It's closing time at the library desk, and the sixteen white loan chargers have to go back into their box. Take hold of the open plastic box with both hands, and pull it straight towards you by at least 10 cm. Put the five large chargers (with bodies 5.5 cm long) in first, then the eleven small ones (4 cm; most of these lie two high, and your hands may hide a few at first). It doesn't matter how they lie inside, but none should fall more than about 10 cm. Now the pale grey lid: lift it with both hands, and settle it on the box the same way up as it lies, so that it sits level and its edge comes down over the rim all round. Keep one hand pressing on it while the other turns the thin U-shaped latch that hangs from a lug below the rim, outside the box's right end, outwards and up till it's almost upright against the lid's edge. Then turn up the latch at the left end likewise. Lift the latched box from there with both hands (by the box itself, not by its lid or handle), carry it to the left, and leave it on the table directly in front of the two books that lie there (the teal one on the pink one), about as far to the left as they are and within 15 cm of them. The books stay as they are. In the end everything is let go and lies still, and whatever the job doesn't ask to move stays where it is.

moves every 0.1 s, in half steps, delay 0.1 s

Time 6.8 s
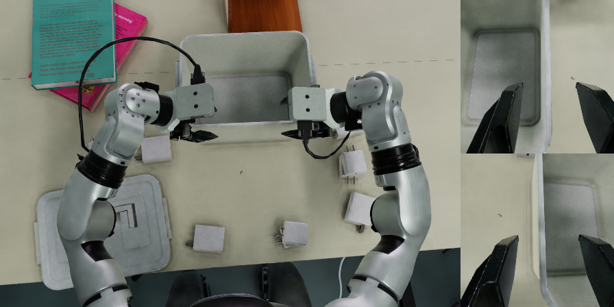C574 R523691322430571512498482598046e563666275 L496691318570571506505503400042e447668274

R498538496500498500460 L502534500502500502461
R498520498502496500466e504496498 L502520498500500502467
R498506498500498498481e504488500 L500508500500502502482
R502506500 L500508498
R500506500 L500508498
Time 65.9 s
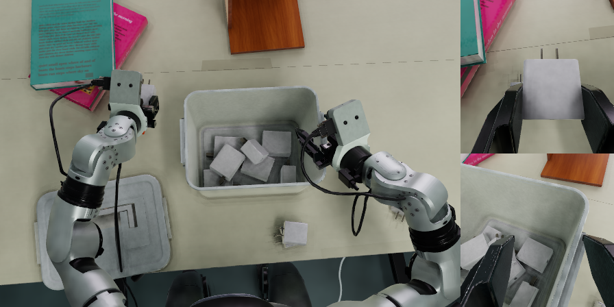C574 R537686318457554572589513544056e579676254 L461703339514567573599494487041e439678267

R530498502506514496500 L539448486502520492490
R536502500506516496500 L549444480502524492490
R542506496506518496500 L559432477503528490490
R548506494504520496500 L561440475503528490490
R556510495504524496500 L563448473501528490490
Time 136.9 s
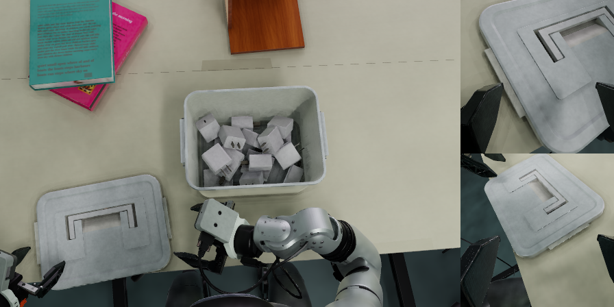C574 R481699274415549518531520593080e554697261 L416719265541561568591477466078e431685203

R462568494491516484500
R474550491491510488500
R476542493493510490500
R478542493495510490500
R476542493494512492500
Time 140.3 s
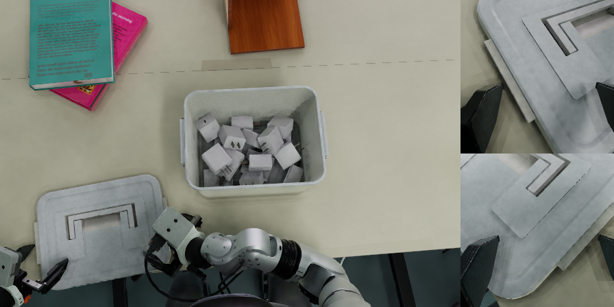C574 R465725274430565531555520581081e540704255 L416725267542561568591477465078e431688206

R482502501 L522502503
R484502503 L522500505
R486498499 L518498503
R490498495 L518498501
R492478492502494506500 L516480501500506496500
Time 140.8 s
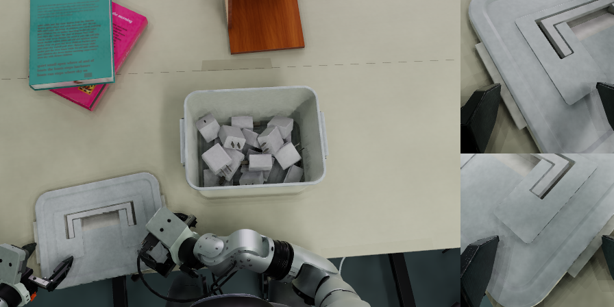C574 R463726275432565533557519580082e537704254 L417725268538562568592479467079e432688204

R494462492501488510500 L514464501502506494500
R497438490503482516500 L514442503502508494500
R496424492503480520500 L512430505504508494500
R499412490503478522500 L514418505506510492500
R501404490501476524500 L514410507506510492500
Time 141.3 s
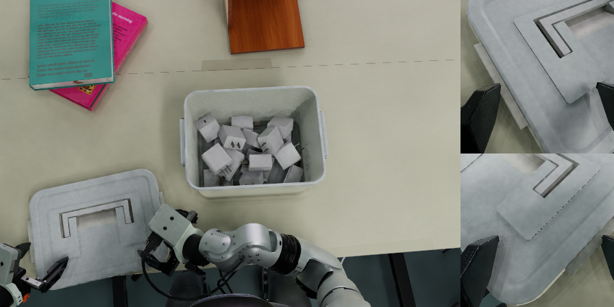C574 R464717275426560530550520584082e539702258 L417716267540563567591478466079e430684203

R508392494501474528500 L517396511508514490500e480450503
R512384497498472530500 L521388511511514489500
R526382505498476532500e516472533 L533384520515518483500
R537382512496478532500e522470531 L543384528519520479500
R557396523496486530500 L564398537521524475500
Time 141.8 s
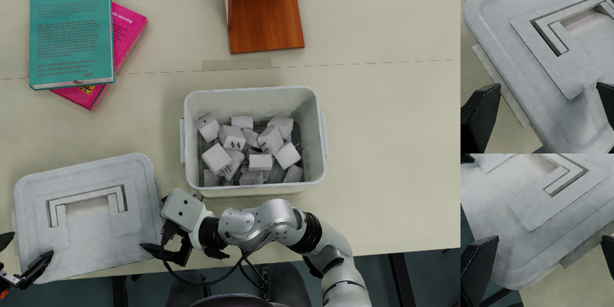C574 R467698277414547519534526590082e542697265 L418698269546559567589476460079e427675204

R569404530497492526500 L578412542521524473500
R572430532497500520500 L586436542519524475500
R570444532497504516500 L584454538515522479500
R563458527497506512500 L578472532511520481500e493502520
R565468527497508510500 L582480532509520482500
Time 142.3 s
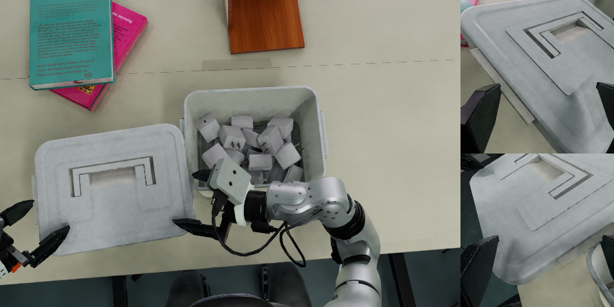C574 R483682285408534518529532590082e555691267 L433680279562540567578470445079e423673211

R567474529496510508500 L586482534509520482500
R567478529496510506500e555478481 L584482532511520483500
R567480529498510504500e555476479 L585488530507520484500
R568482534498512504500 L587490530507518484500
R564480535498514506500 L585492528507518486500
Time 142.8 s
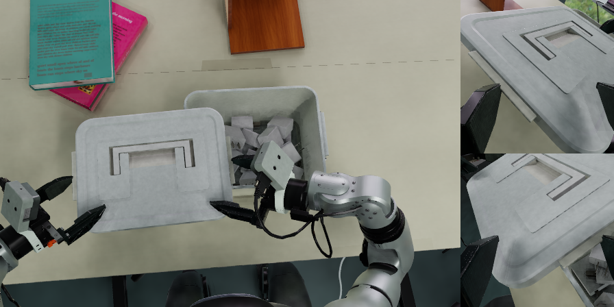C574 R498680292410535526538533586082e566688263 L448678288571530563570467436079e422674217

R566484535498516504500 L587494526507518486500
R568488534498516502500 L589496527505518486500
R566488531500516502500 L587496524503518486500
R568490532500516500500e537472472 L587498524503518488500
R568490532498516500500e537468472 L589502523501516490500e501512558
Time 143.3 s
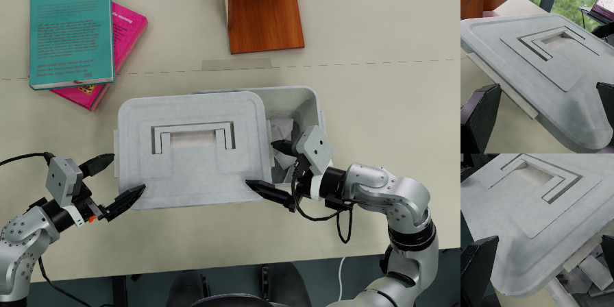C574 R514680299415538537550534580082e573684257 L464678296577524559563466430079e421674225

R566488531500516500500 L587504520498516492500e505522562
R557488529500514500500 L577512516494514496500
R547488522500512498500 L568516507492514502500
R539488520500510498500 L560516503492512504500
R531490514500508500500 L552510501494512502500
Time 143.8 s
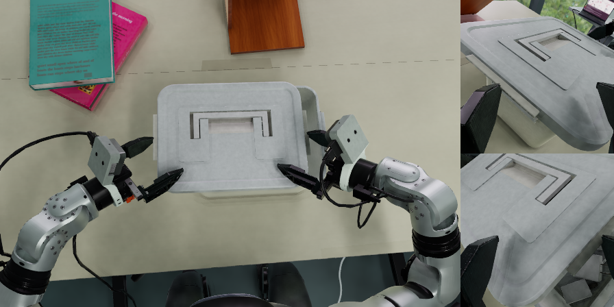C574 R527682305424544547562532571082e579679253 L478679302581523555559466427079e422677237

R523490511500506502500 L544504498496512500500
R520488507502504502500 L538498498496510500500
R510484503 L528494495498510498500
R506488502502500502500 L526496493496508502500e511510525
R504490502502500500500 L526498495496508506500e511508527
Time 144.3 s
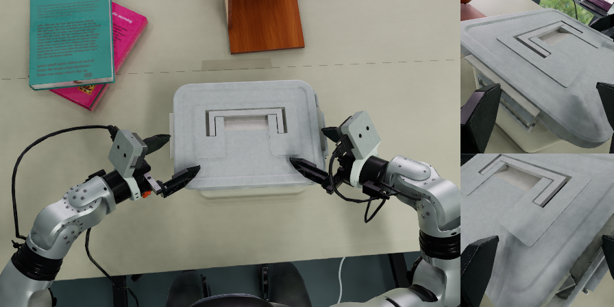C574 R532683307428548550567531567082e580678252 L484681304581528552559466427079e423678243

R506492504500500498500e508482496 L528496495496508508500
R506494502500500498500e508482496 L526494495496508508500
R504492502500500500500 L526500495494508508500
R500488502 L520494495496508504500
R498486502 L518492493498508498500
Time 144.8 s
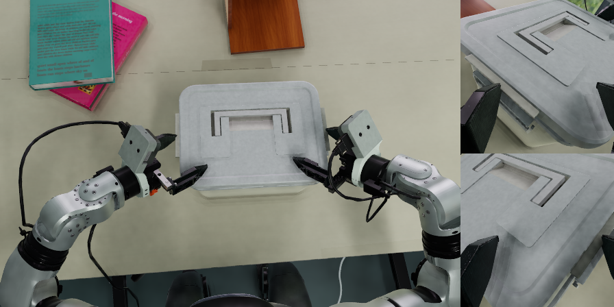C574 R534685308431552551570528565082e581676251 L486683305578538551562468429079e425678248

R496484500504498506500 L516490493500508496500
R496482500504498506500 L516486493502508494500
R498480500504498506500 L516484495502508494500
R496480500504498506500 L516484495502508494500
R496482500504498506500 L514486495502508494500
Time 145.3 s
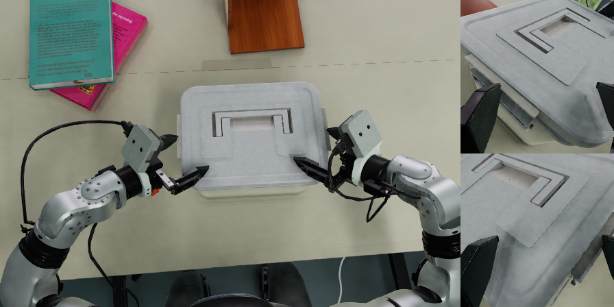C574 R535685308432553551571528565082e581675251 L487684305577540550562468429079e425677249

R496484500504498506500 L514488493502506494500
R496484500504498506500 L514488493502506494500
R496486500502496506500 L514488493502506496500
R494488498502496506500 L514488493502506496500
R494488498502496506500 L512488493502508496500
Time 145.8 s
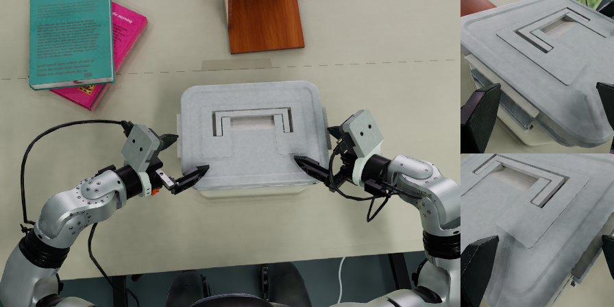C574 R535685308432552552571529565082e581675251 L487684305577540550562468429079e425677249

R496486500 L514488493502508494500
R496486500 L514488493502508494500
R496486498 L512486495502506496500
R494486498 L512488495502506496500
R494486498 L512488495502506496500
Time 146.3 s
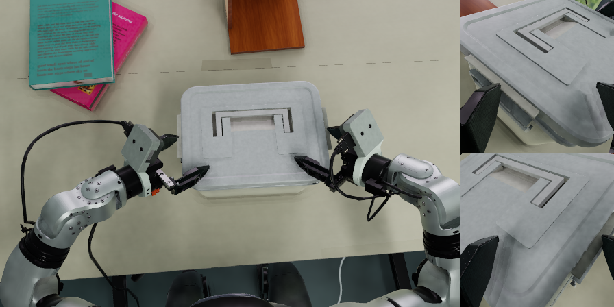C574 R535685308432552551571529565082e581675251 L487684305577540549562467429079e425677249

R494488498 L512488495502506494500
R494488498 L512488495502506494500
R494496498502500504500 L512496497502508494500
R494504496 L512504499502510494500
R494510496 L512512499502510496500
R492510496504498504500 L510514499502508496500
R494508498506498504500 L512512497504506496500
R494510498504496504500 L512512497502506496500
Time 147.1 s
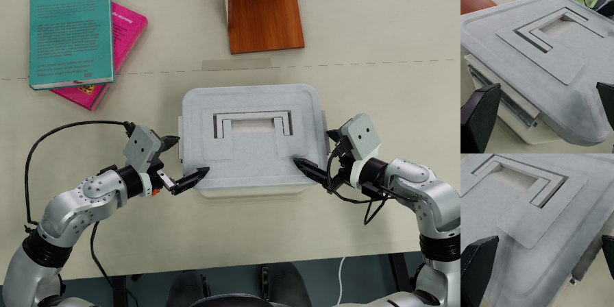C574 R535689308433552553572529563082e581678249 L487688305578540548561467428079e426679249

R494504498504496504500 L514504495504506496500
R494500498 L514500495504506496500
R496496498 L510496495504506496500
R500496500 L506496496502508496500
R508496500 L498496496500508498500
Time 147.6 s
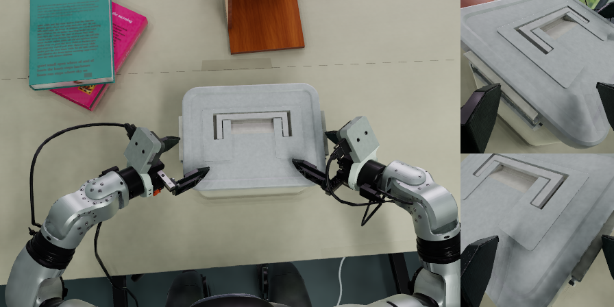C574 R535690308432551554572528564082e581679248 L487690305578539549561467428079e426681248

R516496503 L490496497500506498500
R522494503 L486494497e498502494
R526494507 L482494501
R548490510516510495500 L484488507509490514500
R567488513528514491500 L489484511514482531500
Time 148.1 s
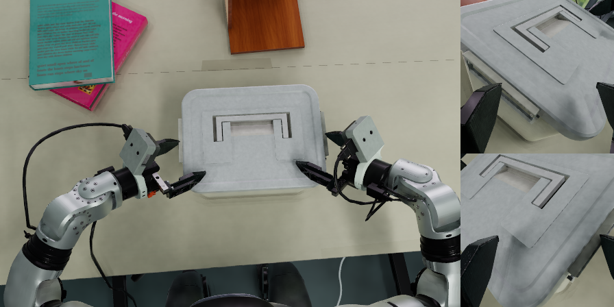C574 R537690308428548550568531566082e581678247 L485689304581538545557466426079e426680248

R579480512538514494500 L513480511518488535500
R579468514542510496500 L531480512518496533500
R583468512542508500500 L549494517519506527500
R586474508538508500500 L563500521521514523500
R578494504534508500500 L567504527523518523500
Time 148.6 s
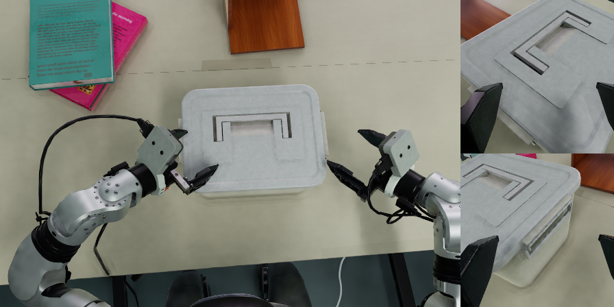C574 R551688308431534564571516568082e582681238 L492685306572546552563489423079e428677255

R566514501530510500500 L564506531525518525500
R540542500522510499500 L541526526517510519500
R518554499518508499500 L517542521509502512500
R506542498510506497500 L501530516506498504500
R500538498506504496500 L497512512506498502500
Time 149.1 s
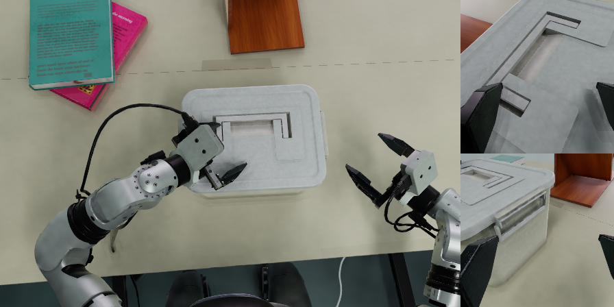C574 R559693308433519572574506567082e579688233 L503690309573548549554504416079e436679263

R494536498504504496500 L494508510504498504500
R492540498504506498500 L492510508502496504500
R498528500502506496500 L492510508502496504500
R494516500502504496500 L492508508502496504500
R490508501 L490508507502496506500
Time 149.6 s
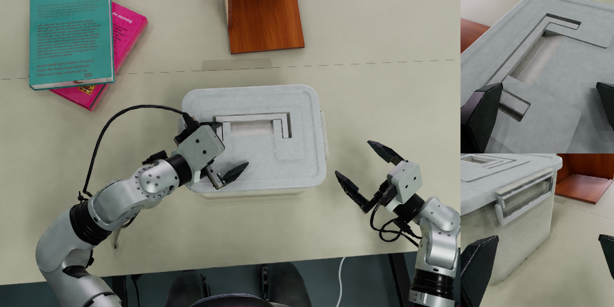C574 R556700307434515573575504567082e576693231 L504690310574546549553504416079e436680263

R486506499 L490508505502496506500
R488506499 L492508506502496506500
R490508499 L492508506500496506500
R490508499 L492508506500496506500
R490508499 L494508504
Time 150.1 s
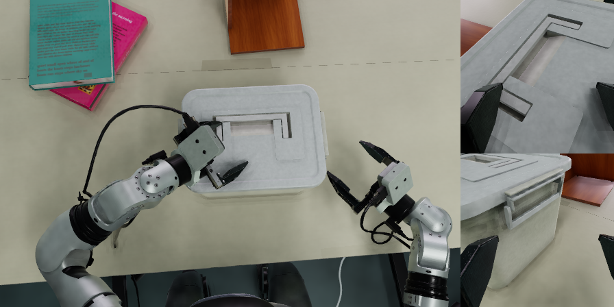C574 R552700307434514574575503566082e575694230 L504690310573546550554506416079e435680263

R496506500 L494508502
R500506500 L494508504
R504506500 L496508502
R506506500 L494508502
R506506500 L494508502
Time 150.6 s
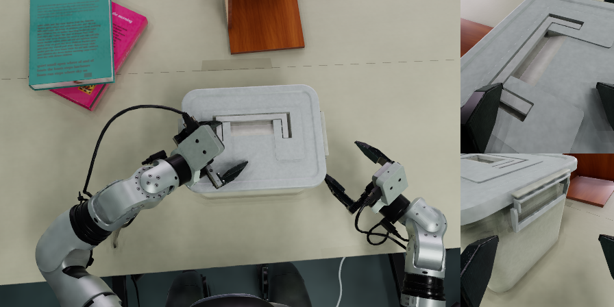C574 R550700307434514574575503567082e574694230 L504690310573546550554506416079e436680263

R506506500 L494508502
R506504500 L494508502
R504502500 L494508502
L494508502
L494508502
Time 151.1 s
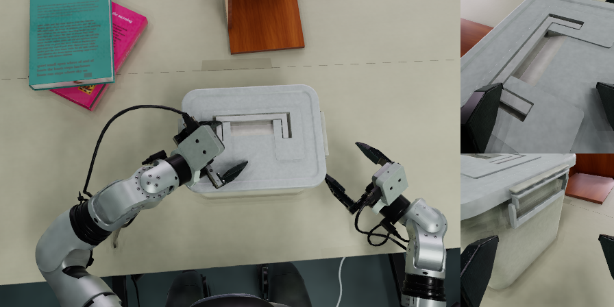C574 R551701307435516574575503566082e574694230 L504690310573546550554506416079e436680263

R496500506 L494508502
R491500512 L496508502
R487500513 L494508502
R485500513 L494508504
R491500514 L494508502
R493500516 L494508502
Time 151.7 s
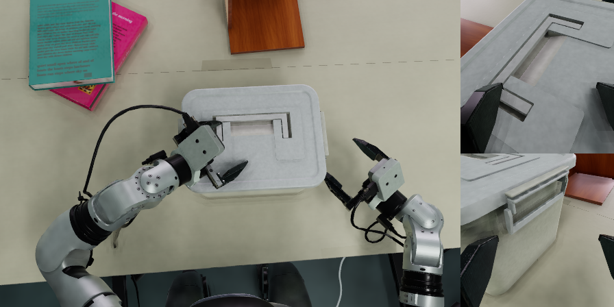C574 R550701309435517574576502565082e574695231 L504690310573546550554506416079e436680263

R495502514 L496508502
R495502514 L494508502
R497500512 L494508502
R499500510 L496508502
R505500510 L496508502
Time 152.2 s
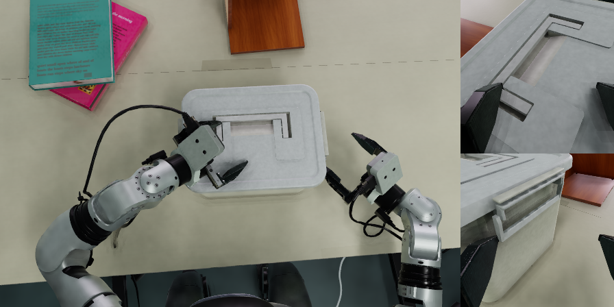C574 R549702311435517574576503565082e574695234 L503690310573546551554506416079e436680263

R511498513 L494508502
R519498513 L494508502
R523494511 L496508502
R523490511 L496508502
R523486511 L496508502
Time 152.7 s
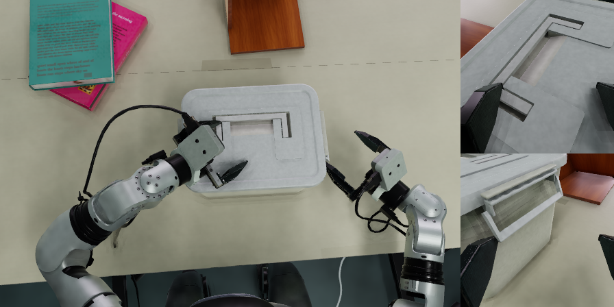C574 R551702312434517573575504567082e574694236 L503690310573546551554506416079e436680263

R522478509 L496508502
R522474507 L496508500
R516470505 L496508500
R510470505 L496508500
R502468504 L496508502
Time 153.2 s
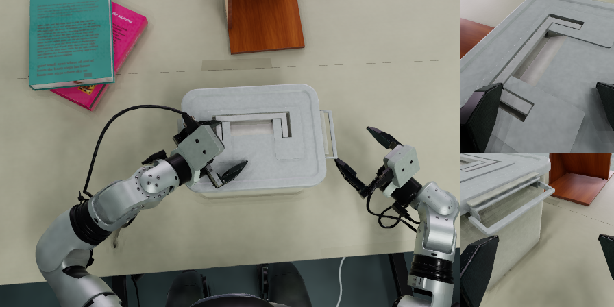C574 R556699314436518574576503565082e576692237 L503690310573546551554506416079e436680263

R498468504 L496508502
R496474502 L496508502
R494478502 L496508500
R492476500 L496508500
R494480500 L496508500
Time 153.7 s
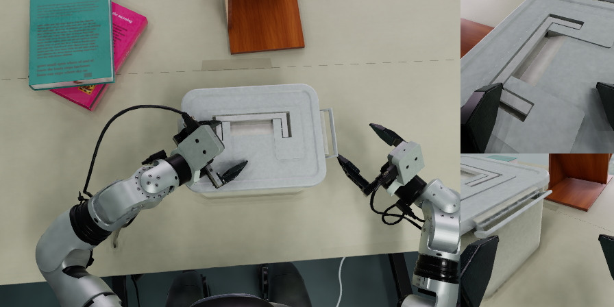C574 R556695314435518574576503565082e577691237 L503690310573546551554506416079e436680263

R492486500 L496508502
R490490499 L496508502
R490490499 L496508502
R492492500 L496508500
R496494500 L496508500
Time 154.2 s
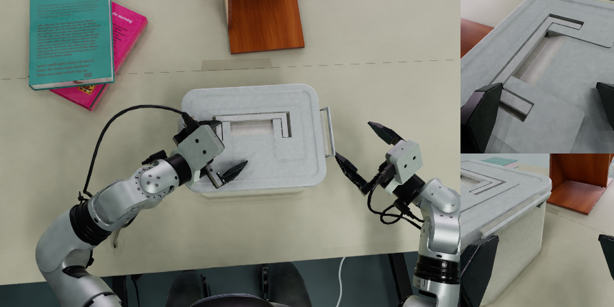C574 R555693314436517574576503565082e577690237 L503690310573546551554506416079e436680263

R498496500 L496508500
R498496500 L496508502
R498496500 L496508502
R498496500 L496508502
L496508500
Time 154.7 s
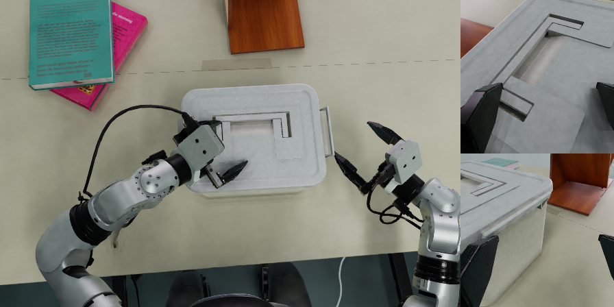C574 R554693314435517574576503565082e577690237 L503690310573546551554506416079e436680263

L496508500
L496508500
L496508502
R504498500 L496508502
R510498503 L496508500
R516472499495498490500 L500496498
R524444499489494481500 L502484498
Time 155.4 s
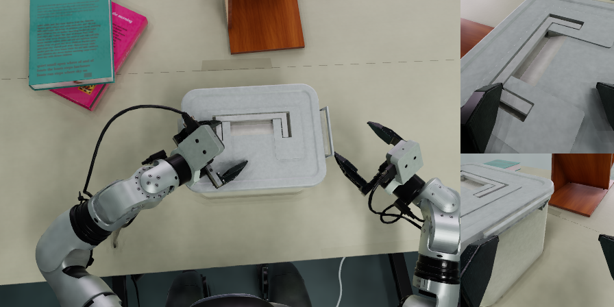C574 R554693314435516574575503566082e577690237 L503690310573546551554506416079e436680263

R514454497491494486500 L502486498
R490472497492494492500 L478472493498498496500
R474486499492492492500 L456456490503496490500
R476488499495492490500 L466454490505498488500
R468498500494492492500 L469464484507496482500
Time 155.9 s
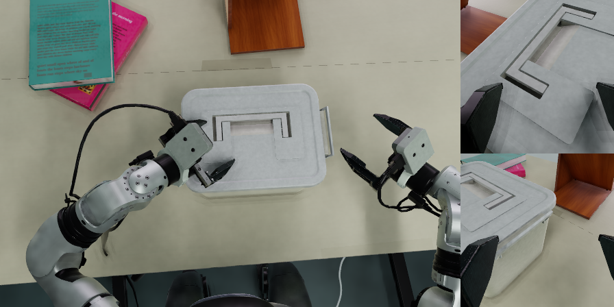C574 R554683313432527568571498571082e582682240 L497688310568550554559507419079e432677260

R456504500493490490500 L457474484509490478500
R444504499493486488500 L439478483511484477500
R440508499493486486500 L443468483515486475500
R440510499493486488500 L441466483517484477500
R440512499493486486500 L437462487519484477500
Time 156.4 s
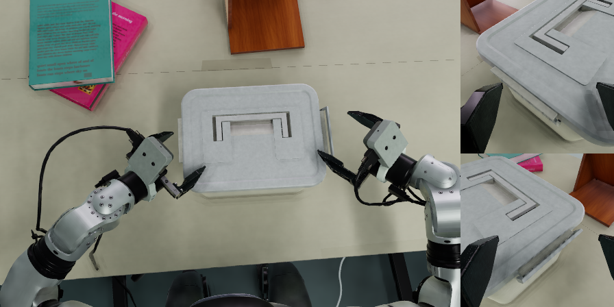C574 R544683313428533561564496577082e582679244 L484689307566544561568500426079e425679247

R442514499493488486500 L434462489521484477500
R442514499491488486500 L432460493523482479500
R444514499491488486500 L436468493523482481500
R444516499491488486500 L438478493523484483500
R448522499493488488500 L466508494525490487500
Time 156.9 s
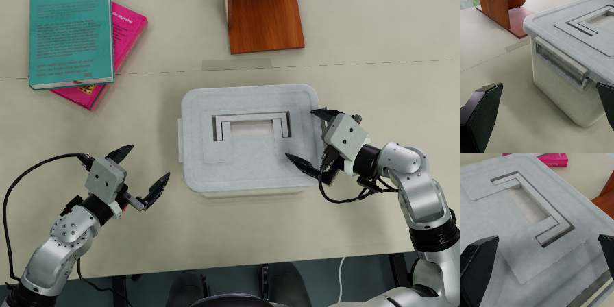C574 R528683313425543550552493585082e579677253 L467690303560530574579492439079e422681227

R452526500493490488500 L488530499524492493500
R474522503494496492500 L504522500520498499500
R492524506498500494500 L514528497514500501500
R502526508 L518528497512500499500
R504526508 L520532497510500497500
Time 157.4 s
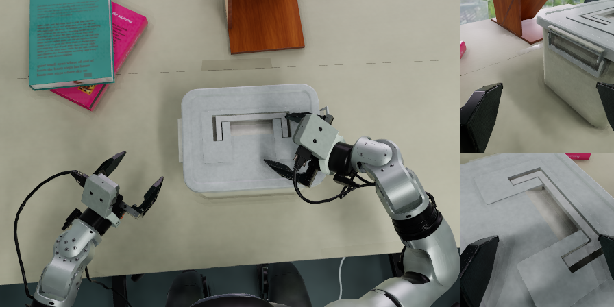C574 R520687311423549542545494589082e577677258 L464696302556519581582496443079e427690220

R504516508 L516520497508502498500
R506510508 L520508497506502500500
R508506508 L524500497
R508506508 L528496499504502496500
R508506508 L528490499504504496500
